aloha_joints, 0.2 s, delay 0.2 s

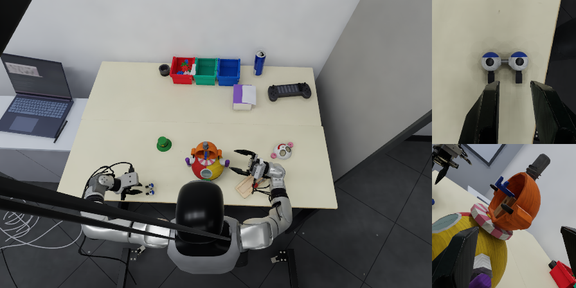R joints -30 -38 18 31 44 -56 73, 286 -92 178, 18 96 20, 73 -26 63, 64. L joints -18 92 -43 22 -45 -26 -68, 205 290 66, 13 -58 -80, -98 -20 -2, 24. Camera -110 -47 1058, 47 3 -88, 2 -100 -2
[-0.320, 1.611, -0.750, 0.392, -0.779, -0.458, -1.182, 0.29, -0.522, -0.659, 0.323, 0.535, 0.775, -0.981, 1.268, 0.76]

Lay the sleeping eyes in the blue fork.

[-0.307, 1.599, -0.769, 0.429, -0.728, -0.466, -1.170, 0.28, -0.522, -0.659, 0.323, 0.535, 0.775, -0.981, 1.268, 0.76]
